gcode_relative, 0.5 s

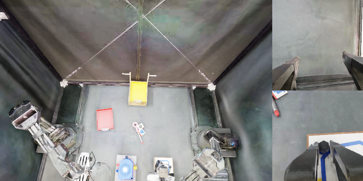R -136 -135 78, 85 -1 -53, -1 -100 0, 12. L -180 247 197, -1 -19 -98, -100 3 0, 57. Camera -167 16 1135, 44 0 -90, 2 -100 1

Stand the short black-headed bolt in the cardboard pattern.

T1 G91 G1 X0.3 Y0.7 Z2.2 A-0.3 B0.4 C0.2 S24.2
T2 G91 G1 X0.0 Y0.0 Z0.0 A0.0 B0.0 C0.0 S58.0
